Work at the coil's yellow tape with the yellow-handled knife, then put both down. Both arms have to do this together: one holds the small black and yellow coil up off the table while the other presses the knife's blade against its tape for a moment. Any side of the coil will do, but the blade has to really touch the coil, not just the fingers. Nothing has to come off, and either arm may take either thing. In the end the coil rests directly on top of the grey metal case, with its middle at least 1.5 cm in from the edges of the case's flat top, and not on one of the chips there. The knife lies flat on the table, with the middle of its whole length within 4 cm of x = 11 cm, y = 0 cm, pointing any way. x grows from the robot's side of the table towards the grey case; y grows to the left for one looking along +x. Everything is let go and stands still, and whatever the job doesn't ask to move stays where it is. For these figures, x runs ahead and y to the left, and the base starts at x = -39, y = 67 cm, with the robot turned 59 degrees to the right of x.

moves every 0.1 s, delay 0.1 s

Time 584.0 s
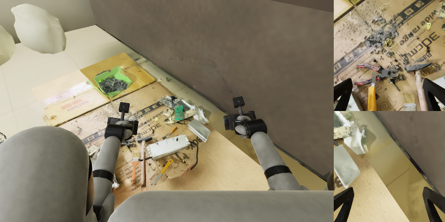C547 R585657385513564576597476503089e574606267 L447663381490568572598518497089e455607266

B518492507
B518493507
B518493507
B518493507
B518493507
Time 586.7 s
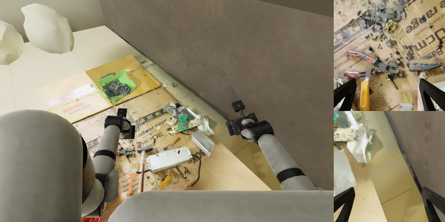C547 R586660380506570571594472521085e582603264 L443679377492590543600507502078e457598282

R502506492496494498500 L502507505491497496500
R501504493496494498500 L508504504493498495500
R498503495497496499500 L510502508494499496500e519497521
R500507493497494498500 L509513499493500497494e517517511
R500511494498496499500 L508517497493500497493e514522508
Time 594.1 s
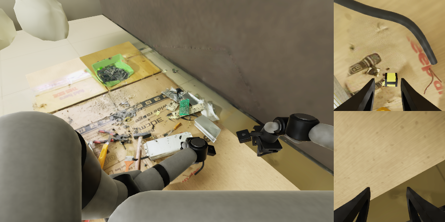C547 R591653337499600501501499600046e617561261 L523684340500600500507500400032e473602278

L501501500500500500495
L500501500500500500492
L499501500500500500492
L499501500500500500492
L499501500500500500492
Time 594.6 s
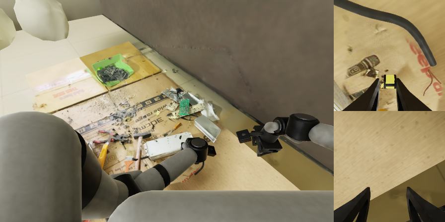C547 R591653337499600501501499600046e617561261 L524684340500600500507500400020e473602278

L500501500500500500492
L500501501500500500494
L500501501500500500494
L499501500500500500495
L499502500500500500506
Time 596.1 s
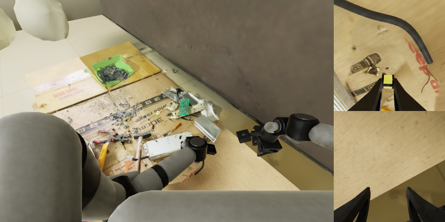C547 R591653337499600501501499600046e617561261 L524680340504600501508501400014e470602277

L482473496503495492500
L478475496504494490500
L479486497503494493500
R485503500500496500500 L481497493502494494500
R471505499500492500500 L485497494503494491500
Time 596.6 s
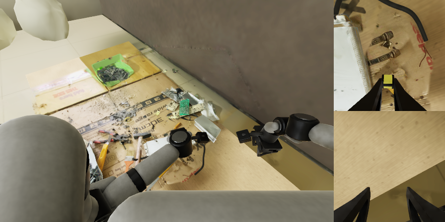C547 R591653337500600501500499600046e617562261 L517665341519598510518506402014e456603269

R459505499500490501500 L482495497504494491500
R459504501500491501500 L481497495504495491500
R461502502500491501500 L481498494504495490500
R461502502501491501500 L480499495503494490500
R461503501501491501500 L481499494503494491500
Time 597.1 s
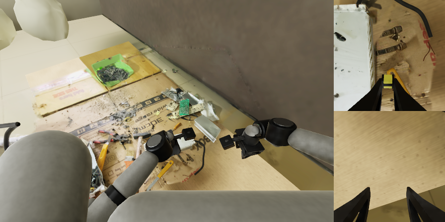C547 R573655336500600500483500599046e613568264 L507661342534592521530510405014e449607256

R461503501500491501500 L482498495504494491500
R461503501500491501500 L482498495504495490500
R462503502501491500500 L481498495503495490500e494502474
R463504501501491500500 L482497495503494490500e496502475
R462504500500491501500 L482496496504494490500
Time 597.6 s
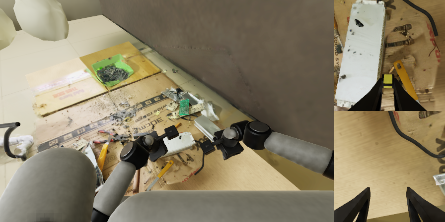C547 R554657335500600500467500595046e607575268 L497657342547582531542510410014e447609242

R463504501500491501500 L482497496504494490500
R462504501500491501500 L484497496504494490500
R462504501500491500500 L484496497504494490500
R462504501500491500500 L484494498504494489500
R461503501501491501500 L483495499504494489500
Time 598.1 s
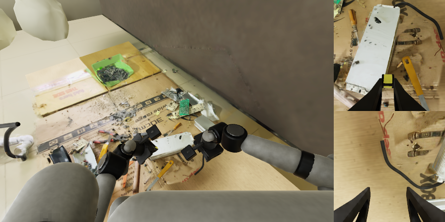C547 R538659334500600500454500589046e599581273 L487655341556572542551510415014e449610232

R462503501501491501500 L484495499505494489500
R462504500500490500500e478504518 L484496498504494489500
R462504501500490500500e477502519 L482499497503494489500
R461501504501491501500 L482499497503494489500e506502492
R461504503501491501500 L482498498503494489500e506502493
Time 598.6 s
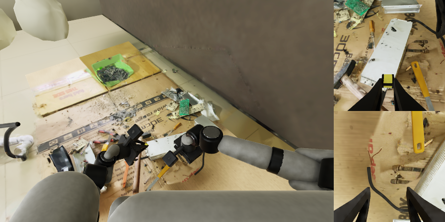C547 R518662334500600500438501579046e587585281 L477649342563555555562506422014e454611225

R462510500500490501500 L481498498503494489500
R466511498499491501500 L482498499503494490500
R478507500500494501500 L490501498502496493500
R485510500501496501500e488500508 L498504498500498497500
R490516500501497500500e488500507 L501504498
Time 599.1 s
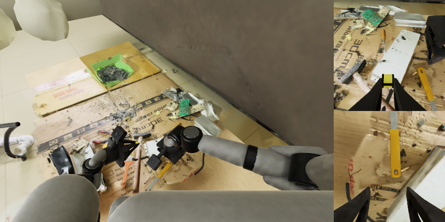C547 R503665334500600500428500569046e576588285 L469646342565542563569502428014e457611223

R492516501500498500500 L501504499
R491511502500498501500 L501504499
R489508501 L501504499
R493508500500498501500 L501503499
R494508500 L501503499
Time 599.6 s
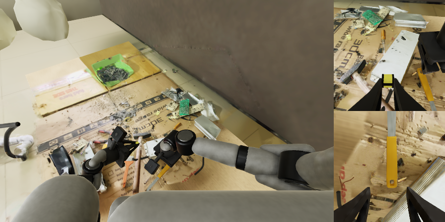C547 R500671334501600500425501566046e572589287 L469646342565542564570501428014e458611223

R495508501 L500503500
R493508500501499501500 L500502500
R494508500
R496505501
R497502501
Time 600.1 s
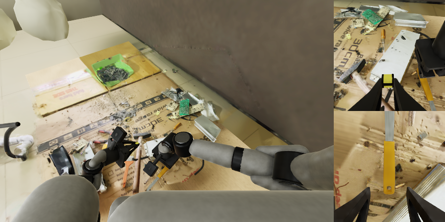C547 R498674334501600500424501564046e569589287 L469647342565542564570501428014e458611223

R498501501
R498501501
R498502500
R499502500
hold
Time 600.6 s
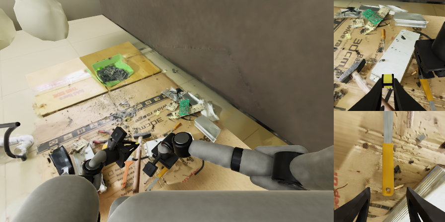C547 R498675333500600500423500564046e569590287 L469647342565542564570501428014e458611223

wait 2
R499510498500500500494
R499517497499500500494
R499516496
R498511499
R497509502
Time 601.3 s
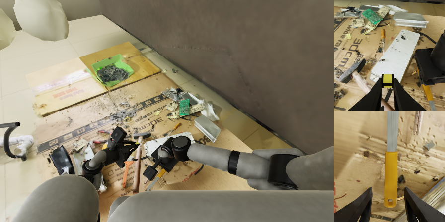C547 R498680332501600499423501564040e567591286 L469647342565542564570501428014e458611223

R498509501
R499509499
R500506500
R499505501
R499506501
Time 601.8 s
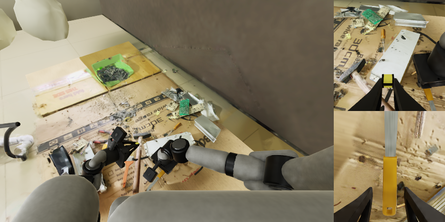C547 R497684332500600499423501564040e565592286 L469647342565542564570501428014e458611223

R500508501
R499506501
R499502501500501501460
R499500501501501501460
R500500501500501500475
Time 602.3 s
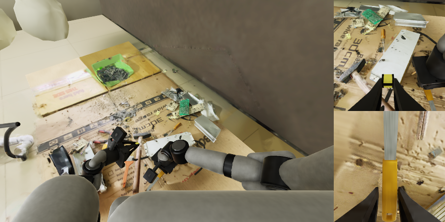C547 R497686332500600499423500564022e564593286 L469647342565542564570501428014e458611223

R500500501500500500482
R501501501500500500482
R501501501500501500482
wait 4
R501480502500502500490
R503459504500505501490
R506453511500507502490
R509461512499508501490
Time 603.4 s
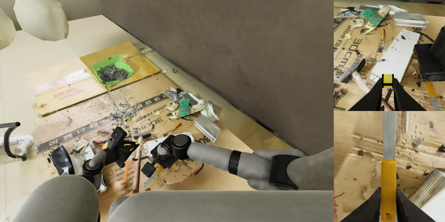C547 R496674334497600500427498568018e568591286 L469647342565542564570501428014e458611223

R511479512498512501490
R510489515498516502490
R507493516497517504490
R505495514497517504490
R505496515497517504490
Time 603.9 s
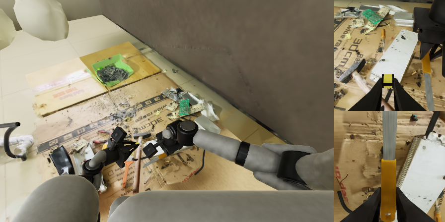C547 R500664342492600499446496584018e572589287 L469647342565542564570501428014e458611223

R503496514497516504490
R499498508498509503490e497499504
R498498505498509503490e497499504
R502497509498512503490
R500496509499510503490
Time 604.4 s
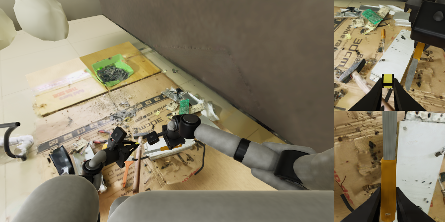C547 R502662347487599497465498594018e571590287 L469647342565542564570501428014e458611223

R497490506499512503490
R492485501498515504490
R492488500499509503490
R495496499
R499502497
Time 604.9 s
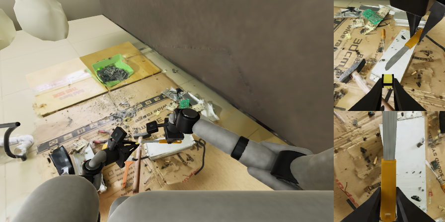C547 R502656351481598500486497599018e570591287 L469647342565542564570501428014e458611223

R499503498
R499502498
R499502498
hold
R498499497
R496496495
R495494493
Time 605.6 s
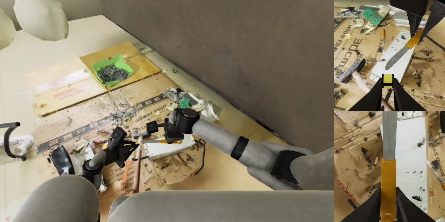C547 R501656350481598499487498599018e570591287 L469647342565542564570501428014e458611223

R495495493
R496496495
R497497496
R495497496
R496499496
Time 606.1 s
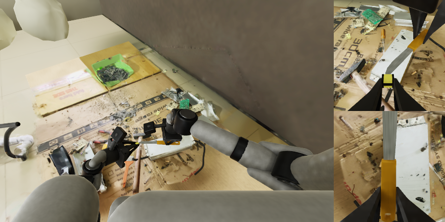C547 R500654348481598499488498599018e570591287 L469647342565542564570501428014e458611223

R496499497e502497504
R496499497e502497504
R497500498
R496500498
R497500498
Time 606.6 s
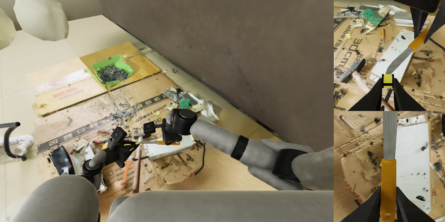C547 R500653348482598500488498599018e570589288 L469647342565542564570501428014e458611223

R496500498
R497500498
R497500498
R497501499
R497501499
R497500499
R497500499
R497501499
R498501499
R498501499
R498501499
R498501499
R498501499
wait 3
R511506495499504499490
R523512491499508497490
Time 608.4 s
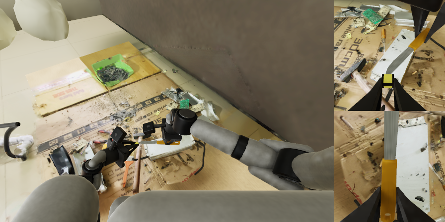C547 R499653347482598500488498599018e571590287 L468647342565542564570501429014e457611223

R526518480499512495490 L505504503497501503500
R527523473499514493490 L509506505493501507500
R523522471500513493490 L510504507492501510500
R522519473501513493490 L508498511495501510500
R526518478502514493490 L507501509494501510500
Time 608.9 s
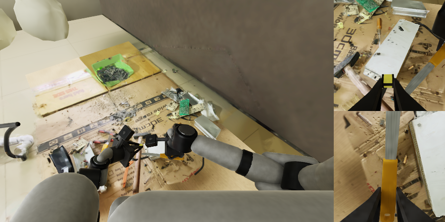C547 R503659332485599498503503600019e574593281 L473651342561554558569498428014e456611225

R529520478501514492490 L507504508493501510500
R528522476501514492490 L507501509493501510500
R526521476501514492490 L506501510493501510500
R526521477501514492490 L505501510494501510500
R524528483502511493490 L506502510493501512500
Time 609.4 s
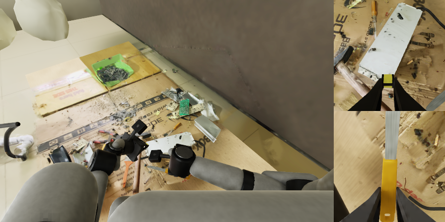C547 R509667318493600498523504597019e574598274 L478654345553571547568498427014e450610234

R522534488502508494490 L507505510491501513500e481492535
R521529492501506494490 L504503510494501509500e484493528
R518526500501504495490 L500503511494500511500
R515527507503503496490 L504507511490500514500
R516526508503503496490 L511506512489502514500
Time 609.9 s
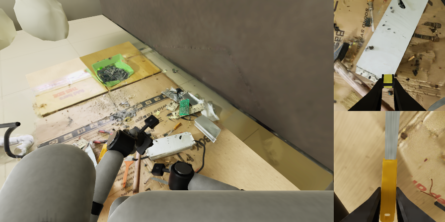C547 R511678311495600498530503595019e572604265 L483657348539586534568498426014e445607249

R516524501501502496490 L506502517490501514500
R516514504501503496490 L509502517490500513500
R516507506502503495490 L511502516490500513500
R516505506502503495490 L510502516490501513500
R516506506502502496490e501503495 L509503516490501513500
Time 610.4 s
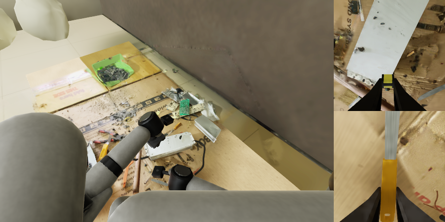C547 R510684311495600498530503595019e569606261 L489662351516598512566498425014e448599274

R518506506502502495490e501504494 L509507514491500511500
R517506503501502496490 L511510512493500509500
R512504501500502497490 L507507508496500505500
R509504502 L506507505
R505503502 L503510505
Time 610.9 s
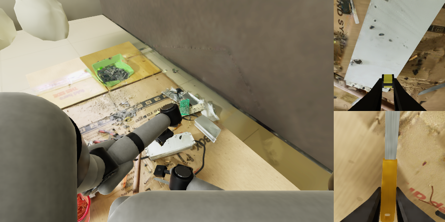C547 R513685312498600500531501595018e568607260 L493667355501600499566498425014e459591289

R503502501 L501512504
L500511502
L500508502
L499507502
Re498504493 L498507503
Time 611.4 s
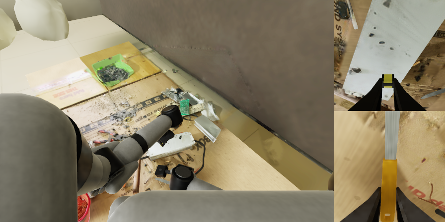C547 R514685312499600500532500595018e568607260 L494670356501600499566499425014e462592290

Re498505493 L498509502
R498501498 L498509502
R497500499 L499506502
L499503502
L498501503
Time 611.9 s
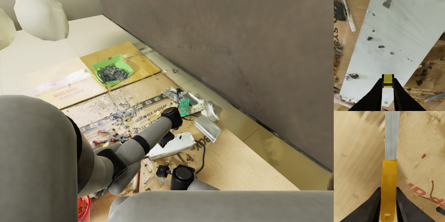C547 R516685312500600499533500594018e568608259 L494673356501600499566499425014e464593289

L498501502
L497501502
L497501502
L498501502
L499501501
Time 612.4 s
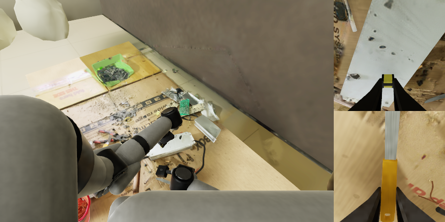C547 R515685312500600500533500595018e568608258 L494673357501600499566499425014e464593289

hold
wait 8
R500502500500500500521 L500502500500501500522
R500502500500500500521 L500501501500500500522
R500502500500500500518 L500501500500500500513
hold
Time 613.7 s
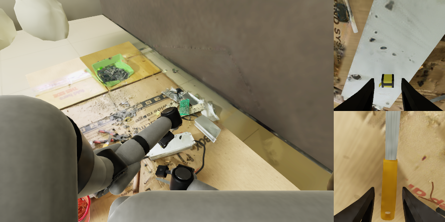C547 R515685312500600500532500595036e568608259 L494673357501600500565499424034e464592289

hold
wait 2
R503482500 L498484500
R505463500 L496466500
R511453505502499500510 L490457501500500500510
R518455507502500499510 L485456504501500501510
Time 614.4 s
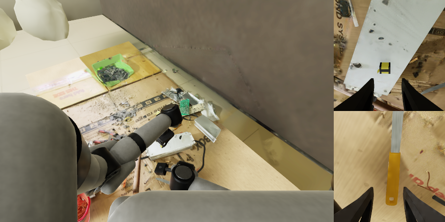C547 R514678311498600498532502595038e571606261 L493668355501600499566498425034e460591289

R515476503501500498505 L488476501500500501506
R508493503 L495494499
R504503499 L500502497
R502503498 L501504496
R503503498 L501504496
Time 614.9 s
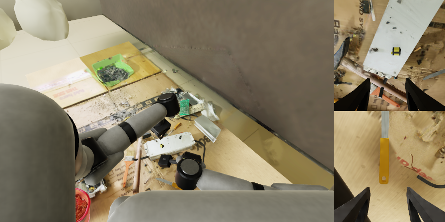C547 R518666313498600501532499595047e579599268 L489655358500600501566501424044e453585292

R502503498 L500503497
R501502498 L500502498
R501502498
R501502499
hold
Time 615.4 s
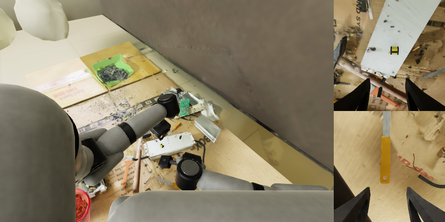C547 R519666313499600501532500595047e579599268 L489656357500600500565500424044e453585292

hold
hold
hold
hold
hold
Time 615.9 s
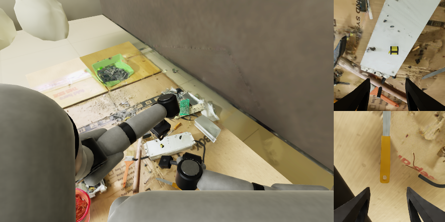C547 R519666312499600500532500595047e579599268 L489656357500600500566500424044e453585292

hold
hold
hold
hold
hold
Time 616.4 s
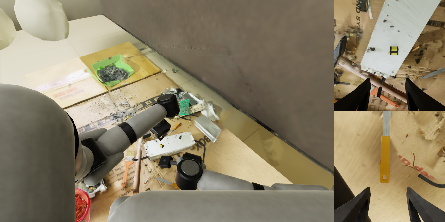C547 R519666312499600500532500595047e579599268 L490656357500600500566500424044e453585292

hold
hold
hold
hold
hold
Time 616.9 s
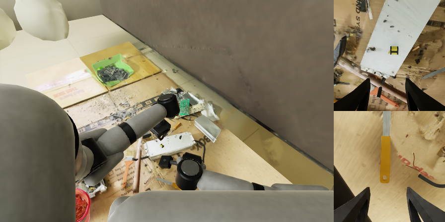C547 R519666312499600500532500595047e579599268 L490656357500600500565500424044e453585292

done
